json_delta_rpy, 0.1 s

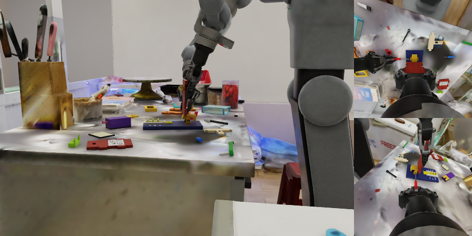R 439 -129 29, 4 68 -74, 94 23 25, 14. L 423 -22 103, 33 8 -94, -25 97 0, 87. Camera 256 1110 236, 17 -97 -18, -99 -17 0

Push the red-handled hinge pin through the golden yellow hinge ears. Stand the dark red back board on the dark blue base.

{"right": {"grip": 0.00}, "left": {"position": {"x": -0.3, "y": 0.0, "z": -2.2}, "grip": 0.46}}
